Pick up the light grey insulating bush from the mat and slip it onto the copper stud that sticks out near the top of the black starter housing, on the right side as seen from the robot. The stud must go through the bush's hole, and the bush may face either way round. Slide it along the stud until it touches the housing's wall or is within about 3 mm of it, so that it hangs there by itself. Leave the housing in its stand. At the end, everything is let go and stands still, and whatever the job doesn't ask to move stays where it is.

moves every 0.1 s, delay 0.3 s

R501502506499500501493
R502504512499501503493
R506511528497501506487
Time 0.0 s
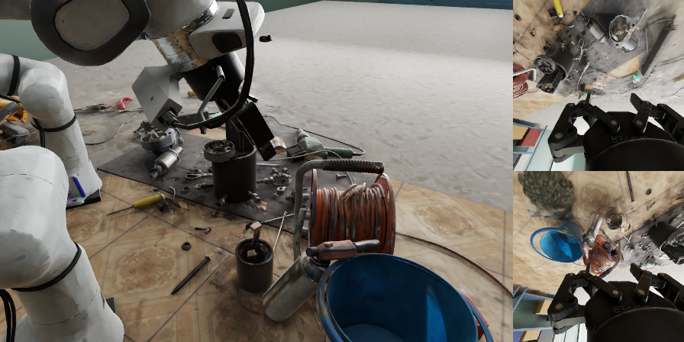C531 R504562372541589521456499590088e365517321 L429562527542589518455503589089e301517451

R509518542496503510493
R515527559495504513487
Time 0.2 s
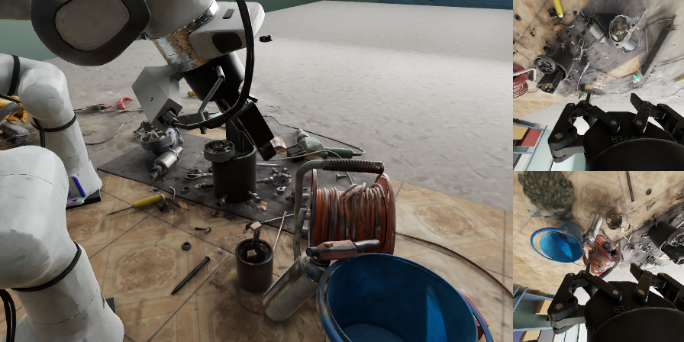C531 R504562372540589521456499590085e365517321 L429562527542589518455503589089e301517451

R520533570494504516493
R524540576494504517487
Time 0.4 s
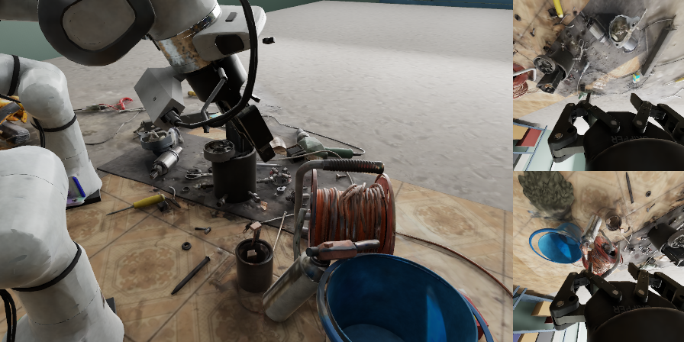C531 R504564373539590520456500590081e366516321 L429562527542589518455503589089e301517451

R526544578494504518493
R526547579495504518487
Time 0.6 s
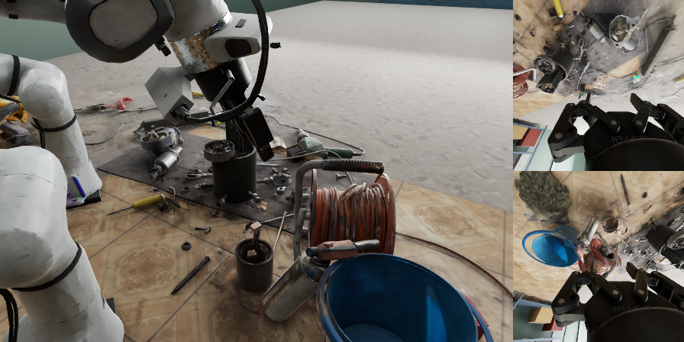C531 R504568382534593516457501590071e372509324 L429562527542589518455503589089e301517451

R524547578495504518493
R522547578496504518487
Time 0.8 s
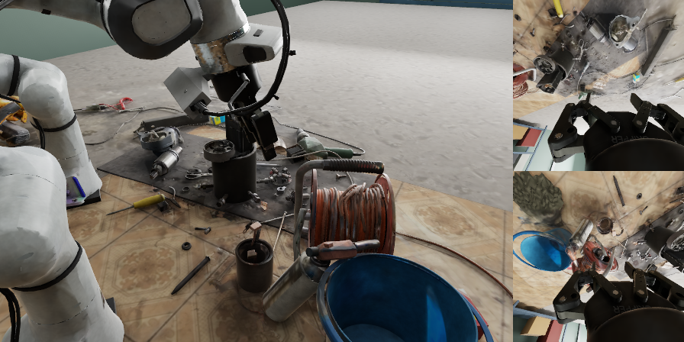C531 R506575392527596511458501591065e383501329 L429562527542589518455503589089e301517451

R520547578496505518493
R518548577496504518487
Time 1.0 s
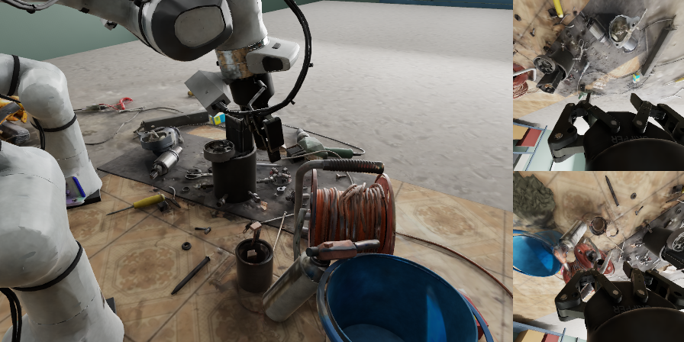C531 R509582402519598507459501591058e396495336 L429562527542589518455503589089e301517451

R516549576496504518492
R514549575495504518486
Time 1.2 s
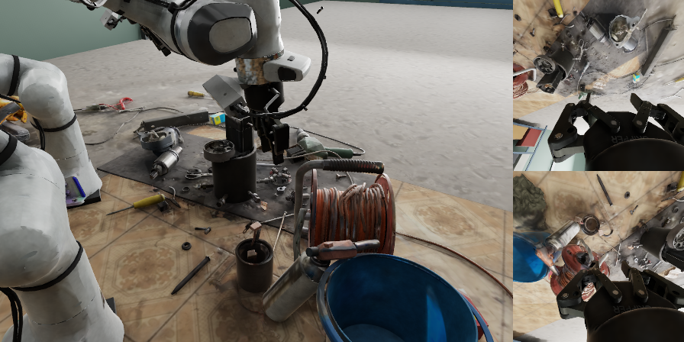C531 R511590413511599504460501592051e409491344 L429562527542589518455503589089e301517451

R513549575495504518493
R512549574494503517490
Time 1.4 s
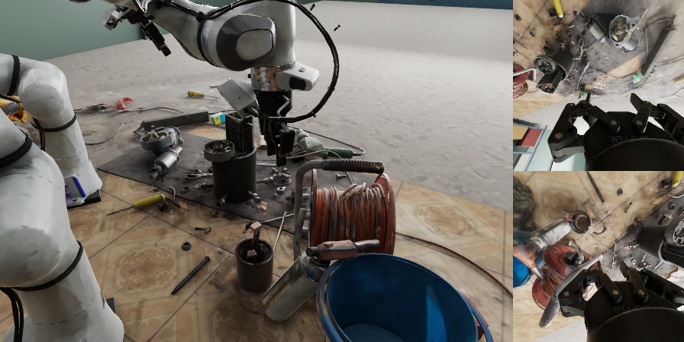C531 R513598423504600502461500592045e423491352 L429562527542589518455503589089e301517451

R512550574494502517500
R512551572493502516500
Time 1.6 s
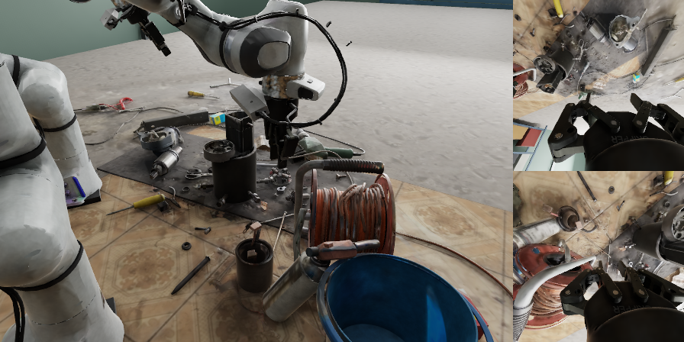C531 R515605433495600499462499592037e435493360 L429562527542589518455503589089e301517451

R512552571492502516500
R512551566492502515500
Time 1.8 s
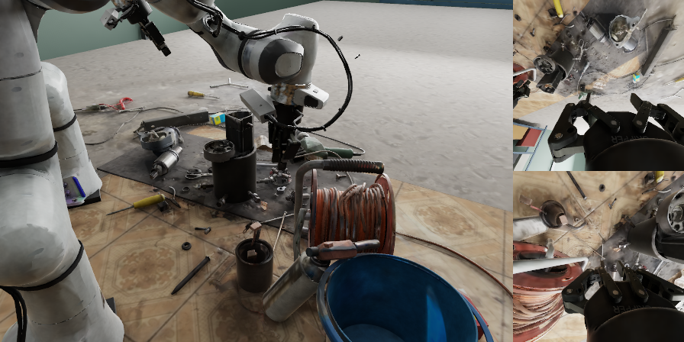C531 R515613443487599497462498593032e447498368 L429562527542589518455503589089e301517451

R512549561492502514500
R512544551492502514500
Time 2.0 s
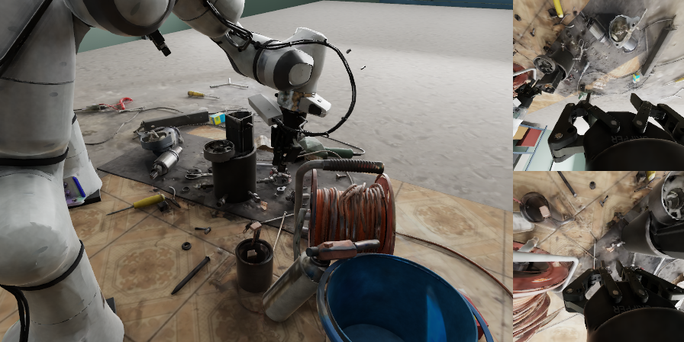C531 R516621453479598494462498593030e457506376 L429562527542589518455503589089e301517451

R511539542492501514500
R511532529494501510500
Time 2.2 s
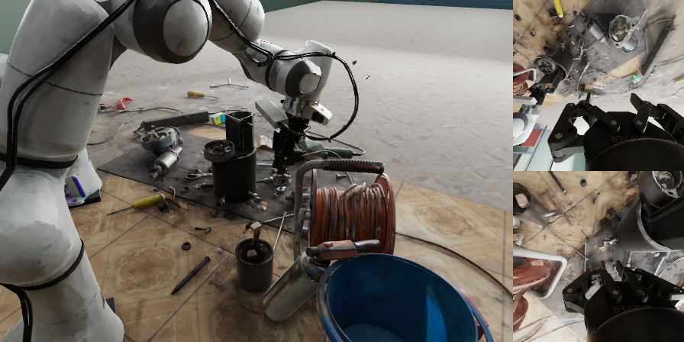C531 R516629462471595490463498593030e465516384 L429562527542589518455503589089e301517451

R510528520496502506500
R508520512498502502500
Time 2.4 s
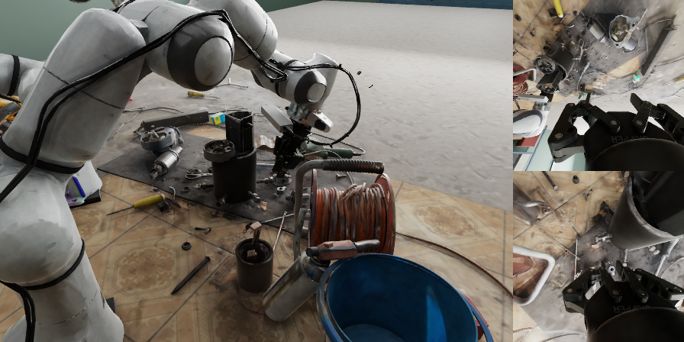C531 R516637469464592487463499593030e471527391 L429562527542589518455503589089e301517451

R505512506
R503503503
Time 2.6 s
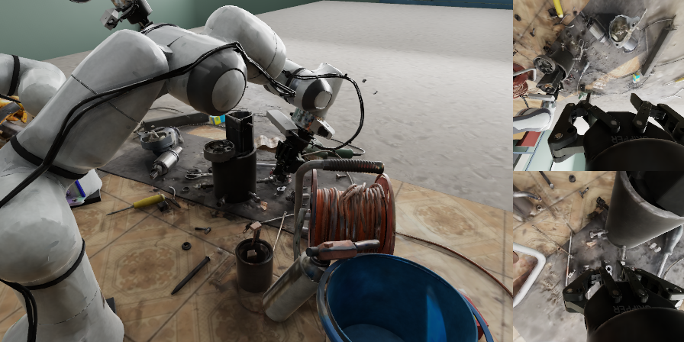C531 R517643473459590484462499593030e475538396 L429562527542589518455503589089e301517451

R502499502
R502497502
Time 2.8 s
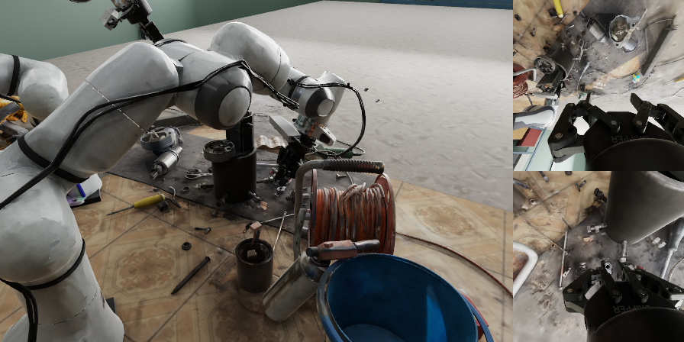C531 R518647475457589485463498593030e476543398 L429562527542589518455503589089e301517451

R501497502
R501497502
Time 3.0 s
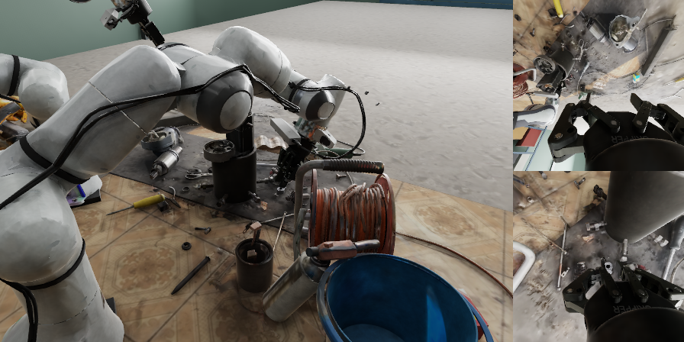C531 R518649475457589485463498593030e477545398 L429562527542589518455503589089e301517451

R501497502
R501497501
R501497501
R501498501
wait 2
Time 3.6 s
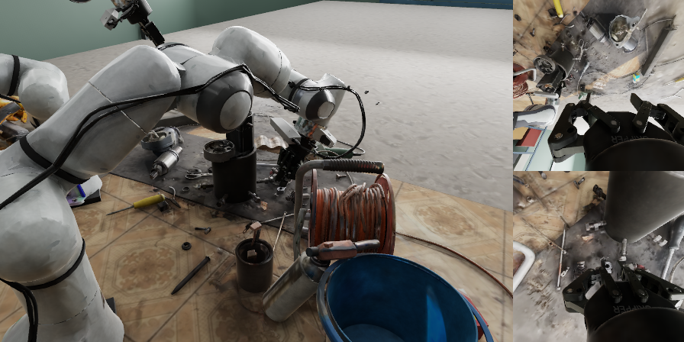C531 R518648475457589485463498593030e477545398 L429562527542589518455503589089e301517451

R502501499
R501501499
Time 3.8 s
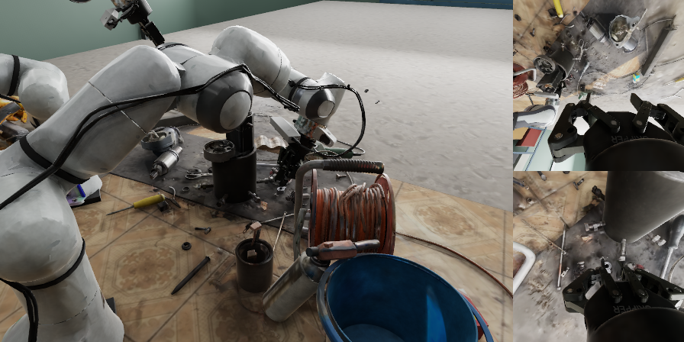C531 R518648475457589485464499593030e476545398 L429562527542589518455503589089e301517451

hold
hold
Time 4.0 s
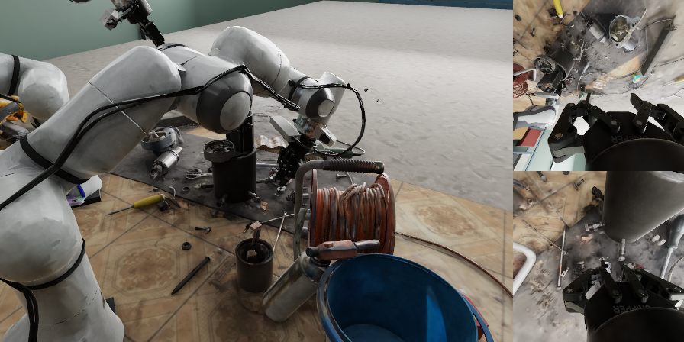C531 R518648476457589484464500593030e476545399 L429562527542589518455503589089e301517451

hold
hold
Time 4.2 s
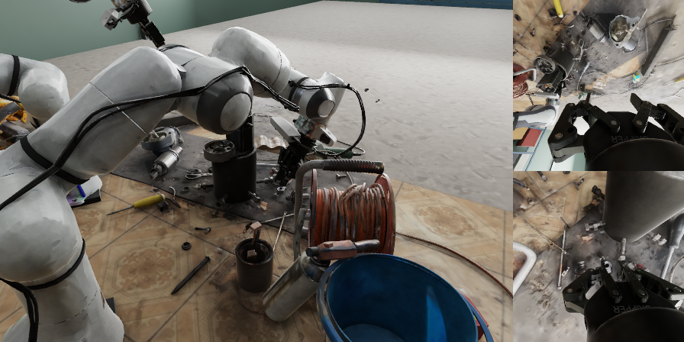C531 R519648475458589484464500593030e476546399 L429562527542589518455503589089e301517451

R499502499
R499505498
R499505498
R499508498
R499510498
R499510499
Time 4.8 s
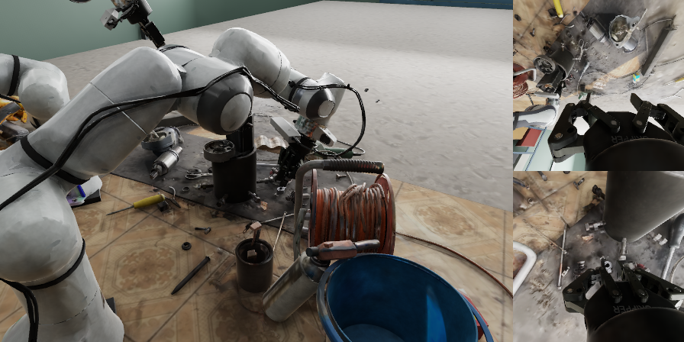C531 R519648475458589483464500593030e477546399 L429562527542589518455503589089e301517451

R500511499
R500511500
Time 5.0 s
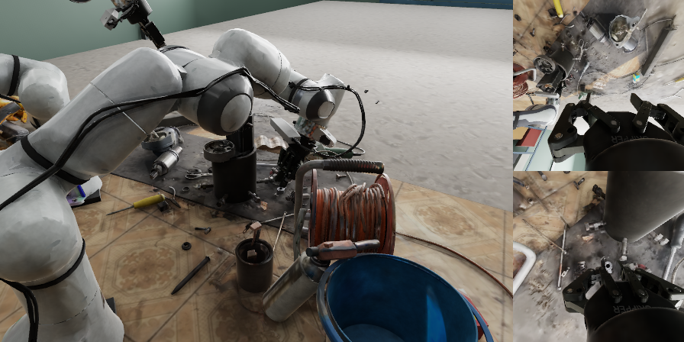C531 R518649475457589483464500593030e477546399 L429562527542589518455503589089e301517451

R501510501
R502510501
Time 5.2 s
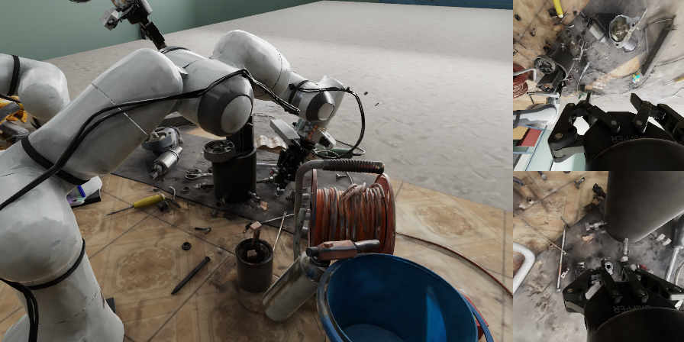C531 R518650475457589483464501593030e477547399 L429562527542589518455503589089e301517451

R502510502
R502509502
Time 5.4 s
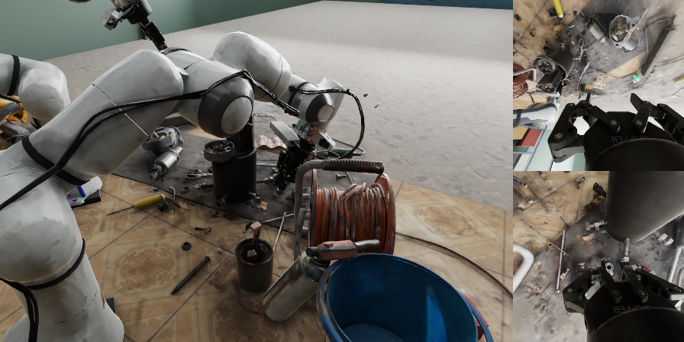C531 R518651474457588482464501593030e477547399 L429562527542589518455503589089e301517451

R502508502
R503507502
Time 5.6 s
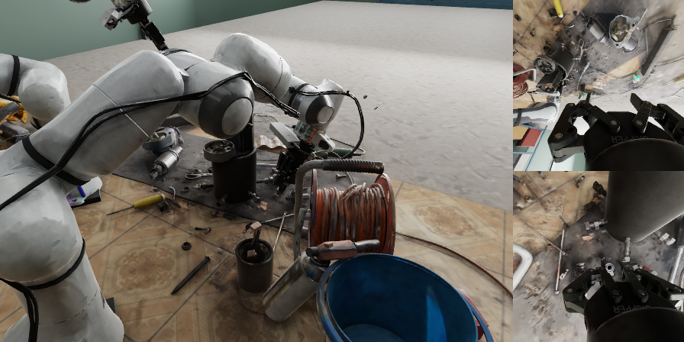C531 R518652474457588482464501593030e477548399 L429562527542589518455503589089e301517451

R503506502
R503505502
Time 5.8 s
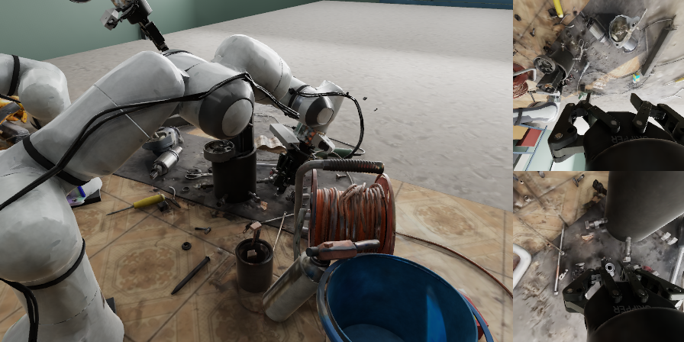C531 R518653474456588482464501593030e477548399 L429562527542589518455503589089e301517451

R503505502
R503504502
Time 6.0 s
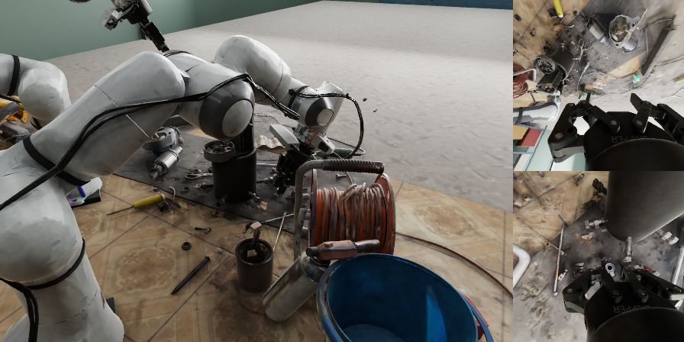C531 R517654474456588482464501593030e477548399 L429562527542589518455503589089e301517451

R502504501
R501503500
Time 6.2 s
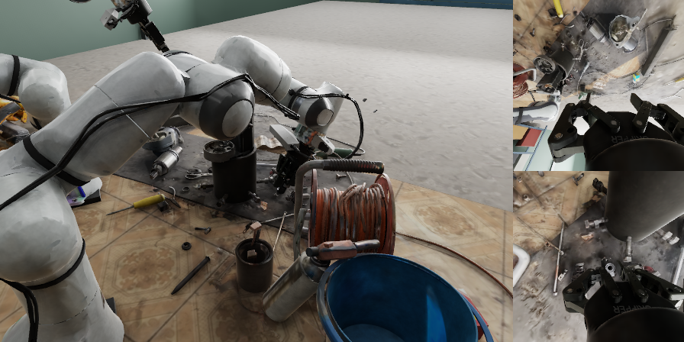C531 R518654474457588483464501593030e477549399 L429562527542589518455503589089e301517451

R500502499
R499501498
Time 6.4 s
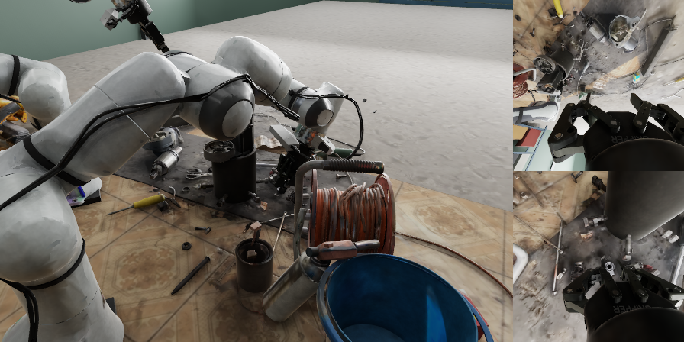C531 R518654475457589483464500593030e477549399 L429562527542589518455503589089e301517451

R499500498
R499499498
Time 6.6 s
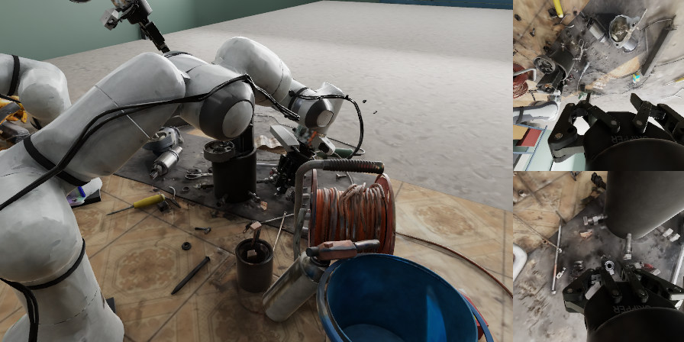C531 R518655475458589484464500593030e477549399 L429562527542589518455503589089e301517451

R499499498
R499498499
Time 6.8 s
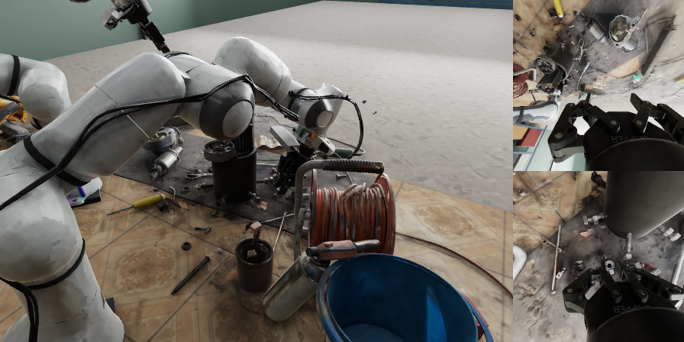C531 R519655475458589484465500593030e477549399 L429562527542589518455503589089e301517451

R499498499
R499497499
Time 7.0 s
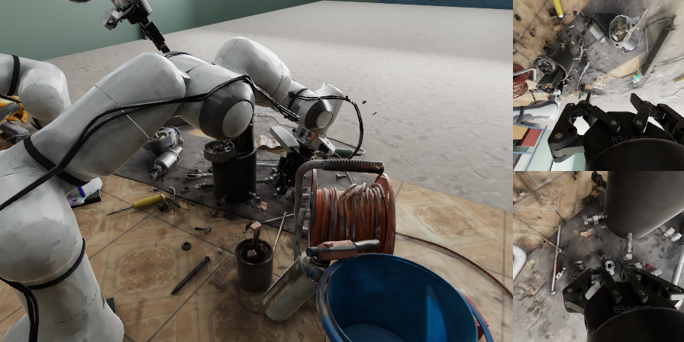C531 R518655475458589484464500593030e477549399 L429562527542589518455503589089e301517451

R499497499
R499497499
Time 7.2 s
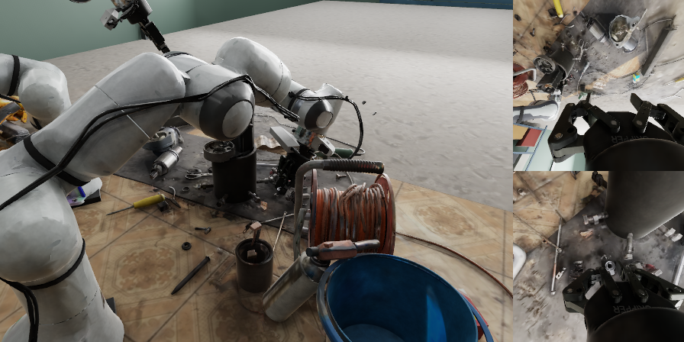C531 R518656475458589484464500593030e477549399 L429562527542589518455503589089e301517451

R499497499
R499498499
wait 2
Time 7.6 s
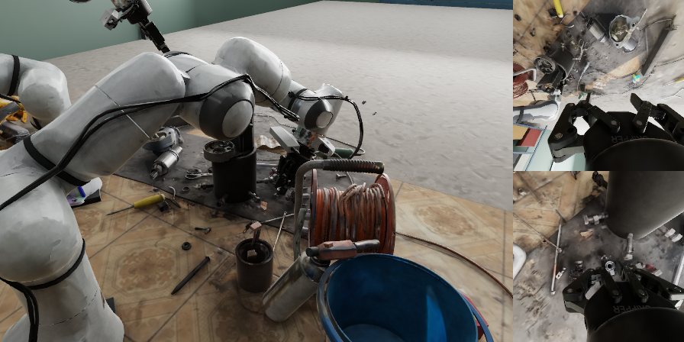C531 R518655475458589484464500593030e477549399 L429562527542589518455503589089e301517451

hold
hold
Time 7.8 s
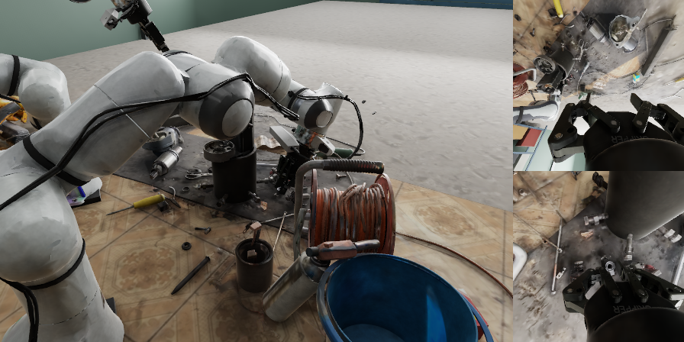C531 R518655475458589483464500593030e477548399 L429562527542589518455503589089e301517451

hold
R500500501500501501469
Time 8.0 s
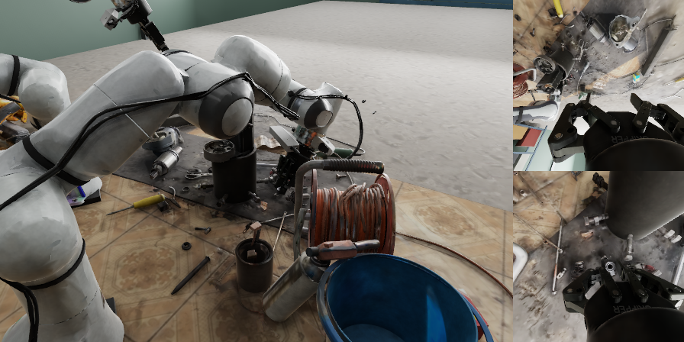C531 R518655475458589483464500593030e477548399 L429562527542589518455503589089e301517451

R500500501500501501469
R500500501500501501470
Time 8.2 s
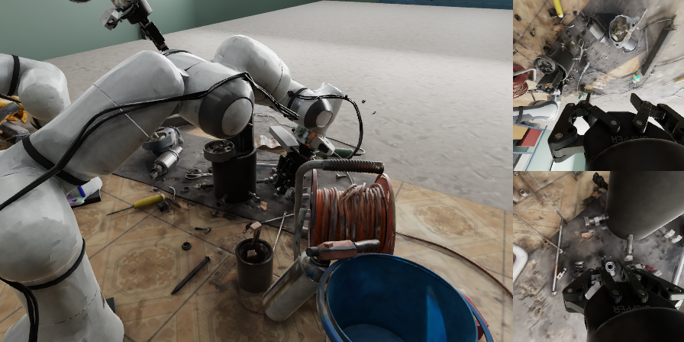C531 R518655474458589483464500593030e477548399 L429562527542589518455503589089e301517451

R500500501500500501477
R500500501500500501477
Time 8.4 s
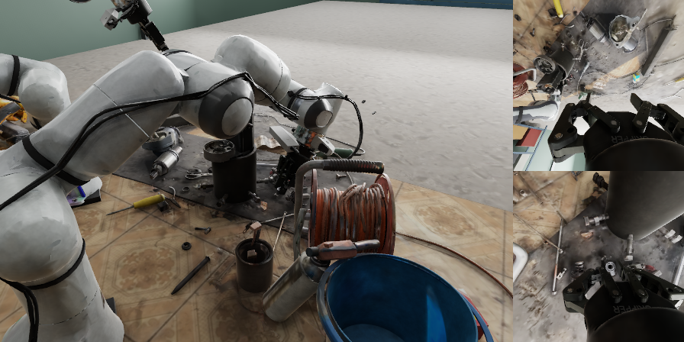C531 R518655474458589483464500593026e477548399 L429562527542589518455503589089e301517451

R500500501500500501477
hold
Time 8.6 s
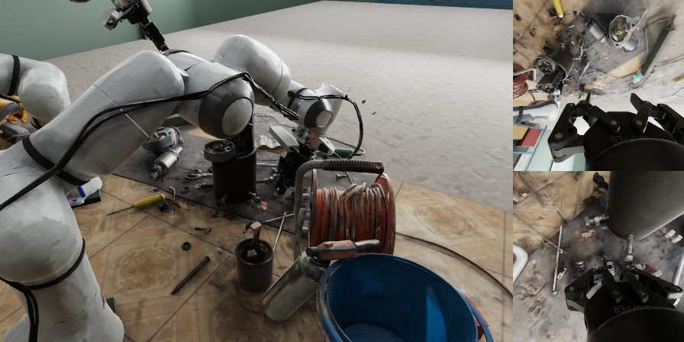C531 R518655474458589483464500593022e477548399 L429562527542589518455503589089e301517451

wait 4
R500501502
R500502502
R500502502
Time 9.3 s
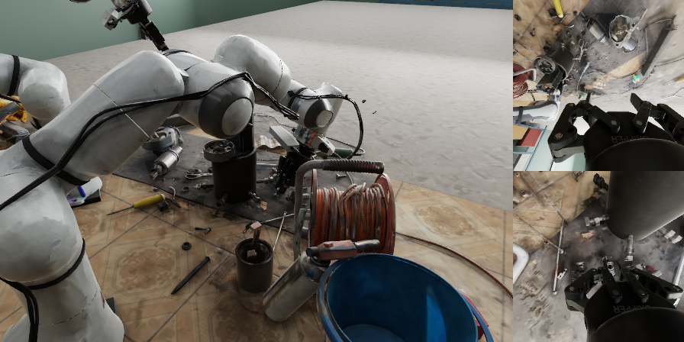C531 R518655474458589483464501593022e477548399 L429562527542589518455503589089e301517451

R500500502502500500490
R500496502503499500490
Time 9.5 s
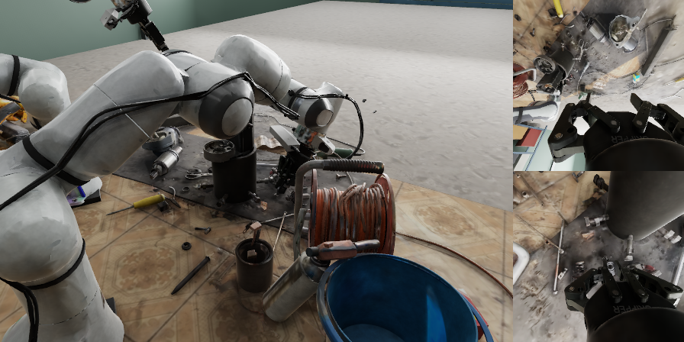C531 R518654474458589483464501593022e477548399 L429562527542589518455503589089e301517451

R499491502507496500490
R499487502510493499490
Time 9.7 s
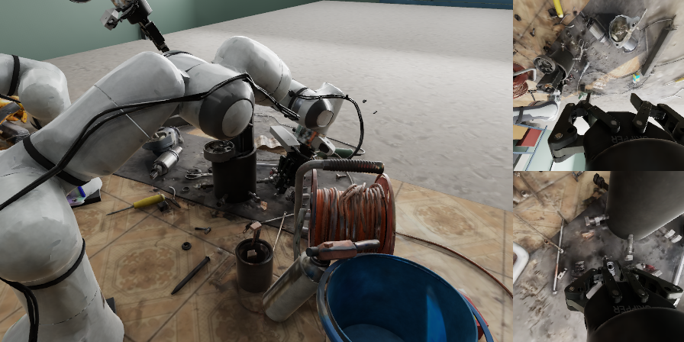C531 R518655474458589483464500593022e477548399 L429562527542589518455503589089e301517451

R499479500515488499490
R496471496519484498490
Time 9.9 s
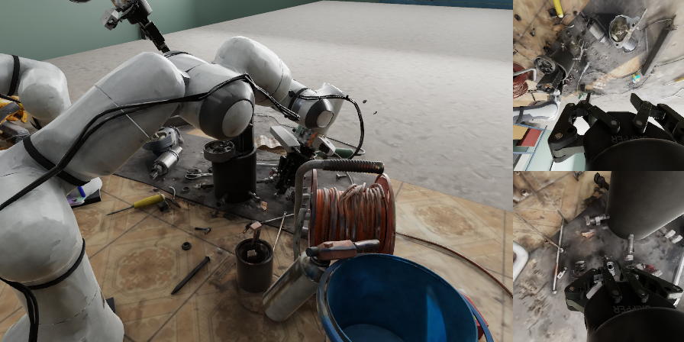C531 R519655474458589483462500593022e477549399 L429562527542589518455503589089e301517451

R492461491521479498490
R488454485523476497490
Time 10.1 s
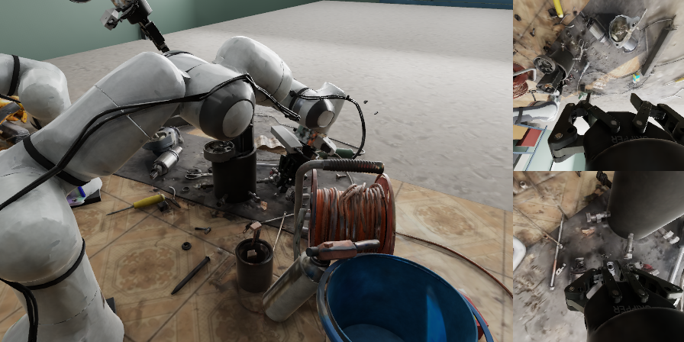C531 R520654476458590486458495591022e478548399 L429562527542589518455503589089e301517451

R484449481524475498490
R481448478525475498490
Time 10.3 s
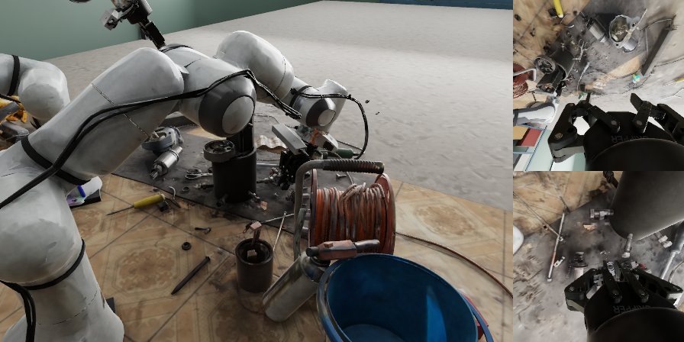C531 R521651477460591491450486586022e478544396 L429562527542589518455503589089e301517451

R480449475527476500490
R479451474528477501490
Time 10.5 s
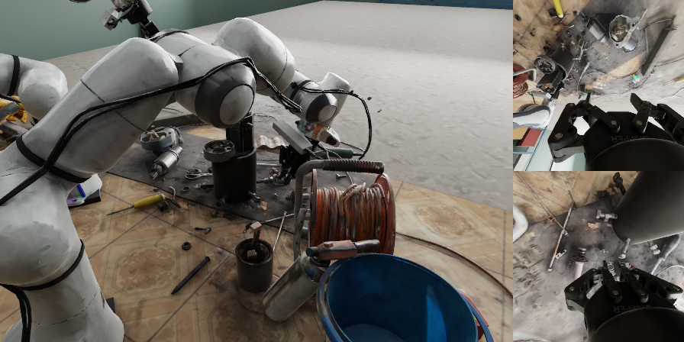C531 R521645477461592498440476576022e478537392 L429562527542589518455503589089e301517451

R478452474529479501490
R478454475530481501490
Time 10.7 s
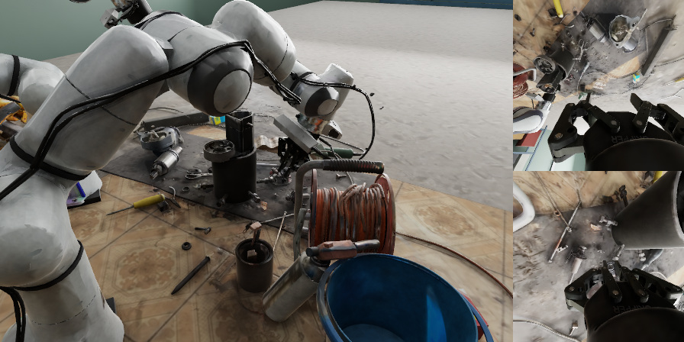C531 R521637475460591505431466563022e477530386 L429562527542589518455503589089e301517451

R477455476530482501490
R476456476530483501490
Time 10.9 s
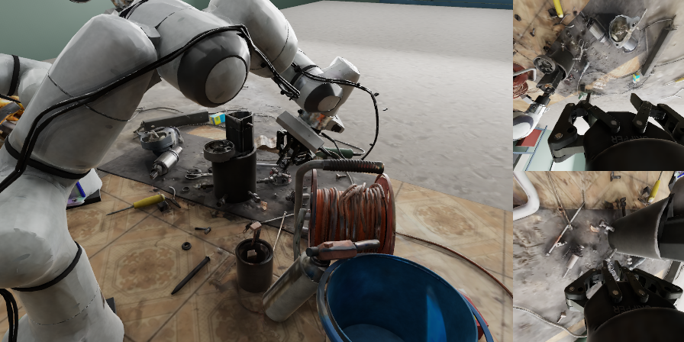C531 R519630473456589515425455548022e477523379 L429562527542589518455503589089e301517451

R476457478530484501490
R474457478530485502490
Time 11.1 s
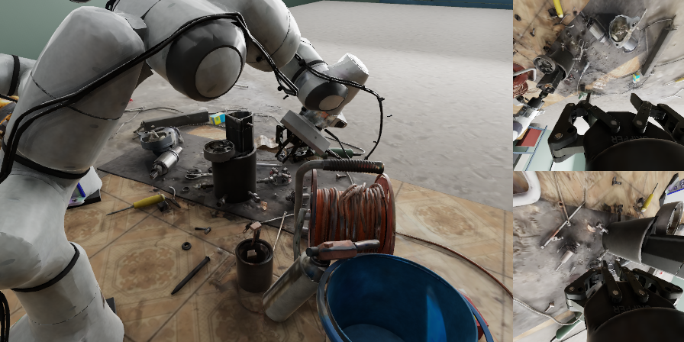C531 R518622471452584525422446531022e476519373 L429562527542589518455503589089e301517451

R472458479530485502490
R472460481530485502490
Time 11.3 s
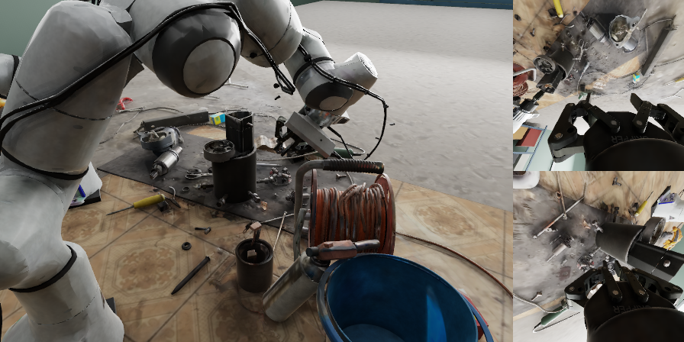C531 R516615469448578535421441514022e475515367 L429562527542589518455503589089e301517451

R473466485527486501490
R474472488524488501490
